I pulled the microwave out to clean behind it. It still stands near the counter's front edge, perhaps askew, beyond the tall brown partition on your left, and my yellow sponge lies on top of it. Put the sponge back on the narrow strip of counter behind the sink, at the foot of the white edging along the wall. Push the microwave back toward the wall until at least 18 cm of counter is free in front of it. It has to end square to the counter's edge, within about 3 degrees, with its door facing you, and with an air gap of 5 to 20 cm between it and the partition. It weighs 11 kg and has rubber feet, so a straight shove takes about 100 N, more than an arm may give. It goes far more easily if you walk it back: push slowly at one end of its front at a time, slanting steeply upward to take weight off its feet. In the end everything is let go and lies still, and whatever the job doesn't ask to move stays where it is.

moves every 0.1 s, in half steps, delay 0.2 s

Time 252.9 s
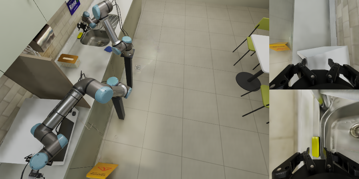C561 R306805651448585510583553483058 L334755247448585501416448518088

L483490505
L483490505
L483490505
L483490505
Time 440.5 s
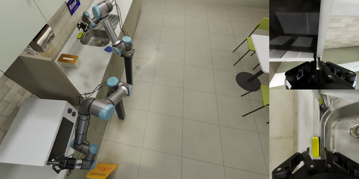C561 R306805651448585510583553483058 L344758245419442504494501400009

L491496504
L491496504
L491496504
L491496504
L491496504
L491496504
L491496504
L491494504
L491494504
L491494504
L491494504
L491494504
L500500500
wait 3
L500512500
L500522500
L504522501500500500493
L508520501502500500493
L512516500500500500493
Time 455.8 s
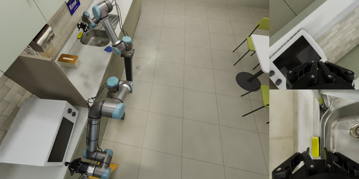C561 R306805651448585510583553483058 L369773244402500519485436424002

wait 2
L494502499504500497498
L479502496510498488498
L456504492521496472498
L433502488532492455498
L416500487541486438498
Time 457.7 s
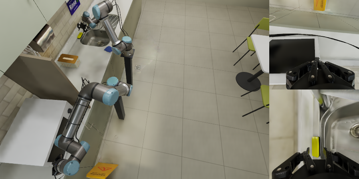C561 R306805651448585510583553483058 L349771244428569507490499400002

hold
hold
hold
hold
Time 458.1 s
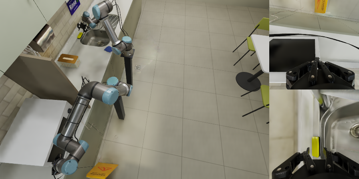C561 R306805651448585510583553483058 L349770244430571506492500400002

hold
L498502500
L496502501
L494502499
L492502499
L492502499
L492504499
L492506501
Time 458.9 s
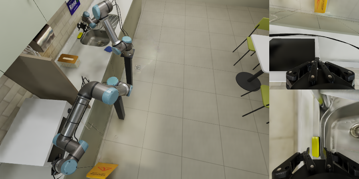C561 R306805651448585510583553483058 L348769244429571505492500400002

L494506501
L494506501
L494506501
L494506501
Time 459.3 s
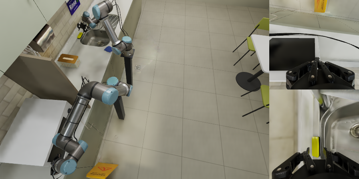C561 R306805651448585510583553483058 L347769244429570505492500400002

L494506499
L496506499
L496506499
L496506499
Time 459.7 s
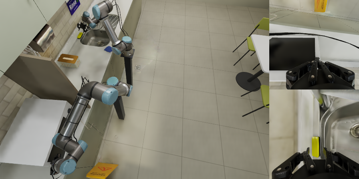C561 R306805651448585510583553483058 L347769244429570506492500400002

L496506501
L496506501
L498504500
L498502500
L498502500
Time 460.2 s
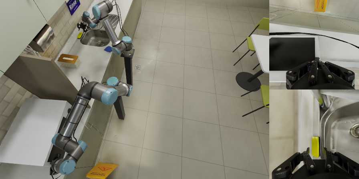C561 R306805651448585510583553483058 L346769244429571506492500400002

hold
L498502500
hold
hold
hold
hold
L498500500
hold
hold
hold
L498500500
hold
hold
L498498500
hold
L498498498
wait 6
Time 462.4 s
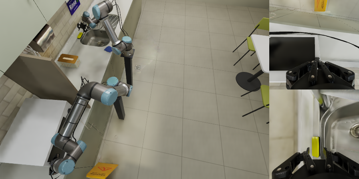C561 R306805651448585510583553483058 L345770244429571506492500400002

L500502502
L498502500
hold
hold
hold
L498500500
hold
hold
L498500500
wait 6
L498500500
hold
hold
hold
L496498501
hold
L496498501
L496498501
L496498501
L496498501
L496498501
L496498501
L496498501
L496498501
L496498501
L496498501
L496498501
L496498501
L496498501
L496498501
L496498501
L496498501
L496498501
L496496501
L496496501
L496496501
L496496501
L496494501
L496494501
L496494501
L496494501
L496494501
L496494501
L496492503
L496492503
L496492503
L496492503
L496492501
L496490501
L496490503
L496490501
L496490501
L496490501
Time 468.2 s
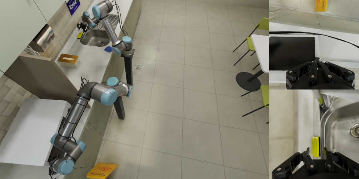C561 R306805651448585510583553483058 L344770244430571506493501400002

L496490501
L496490503
L496490503
L496490503
L496490503
L496490503
L496490503
L496490503
L496490503
L496490503
L496490503
L496490503
L496490501
L496490503
L496490503
L496490501
L496490501
L494488501
L494488501
L494488501
L494488503
L494488503
L494488503
L494488503
L494486503
L494486503
L494486501
L494486501
L494486501
L494486501
L494486503
L492486503
L492486503
L492486503
L492484501
L492484501
L492484501
L492484503
L492484503
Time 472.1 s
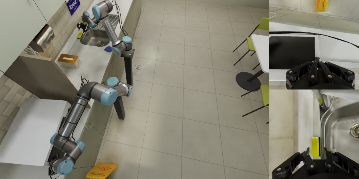C561 R306805651448585510583553483058 L344769244430571506493501400002

L492484503
L492486503
L492486503
L492486503
L492486503
L492486503
L492486503
L492486503
L492486503
L492486503
L492486503
L492486503
L492486503
L492486503
L492484503
L492484503
L492484503
L492484503
L491484504
L491484504
L490482502
L490482502
L491482504
L500500500500500500498
hold
L502510500
L502510500
L506510499
L508508501
L512504500
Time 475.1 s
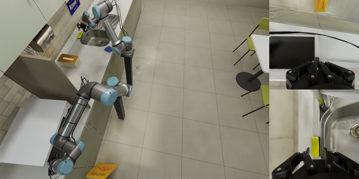C561 R306805651448585510583553483058 L344769244430571506493501400002

L512502500
L514500497
L514498497
L514498499
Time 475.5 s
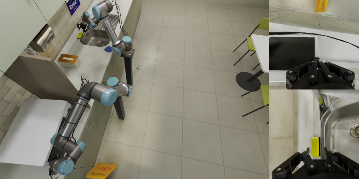C561 R306805651448585510583553483058 L345770244430571506493501400002

L512498500
L512498500
L512496500
L512494500
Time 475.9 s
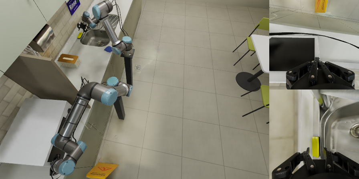C561 R306805651448585510583553483058 L346770244430571506493501400002

L512494500
L512494500
L512494500
L512496500
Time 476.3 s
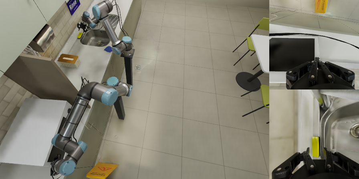C561 R306805651448585510583553483058 L347770243430571506493501400002

L512496500
L510496500
L508496501
L506494501
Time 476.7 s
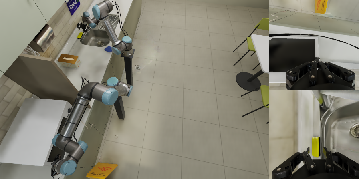C561 R306805651448585510583553483058 L348770243430571506493501400002

L504494499
L502494500
L502496500
hold
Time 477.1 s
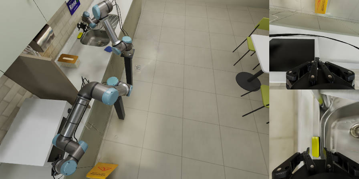C561 R306805651448585510583553483058 L349770243430571506493501400002

hold
hold
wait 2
L506500499500500500540
L512500500500500500540
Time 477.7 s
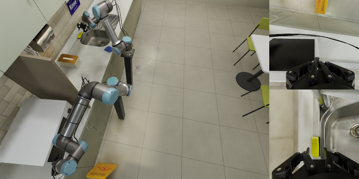C561 R306805651448585510583553483058 L349770243430571506493501400002

L518500499500500500540
L520500498500500500540
L520502500500500500540
L520502500500500500540
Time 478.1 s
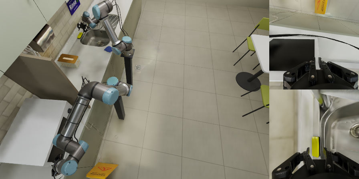C561 R306805651448585510583553483058 L350769243430571506493501400024

L518502501500500500540
L518502499500500500540
L516502499500500500535
L514502499500500500520
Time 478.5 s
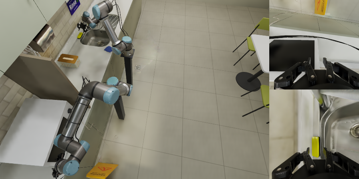C561 R306805651448585510583553483058 L352769243430571505493501400061

L512502500502500500508
L512502500502500500506
L510502500
L510502500
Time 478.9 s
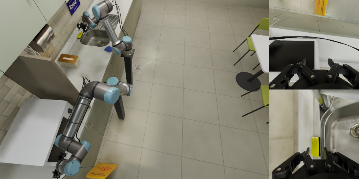C561 R306805651448585510583553483058 L354769243430571505493501400087

L508500501
L508500501
L508500501
L508500501
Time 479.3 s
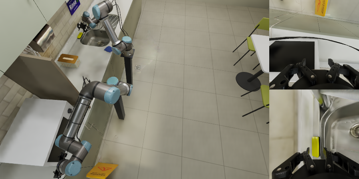C561 R306805651448585510583553483058 L355770243430571506493501400088

L510502500
L510502500
L510502500
L508502501
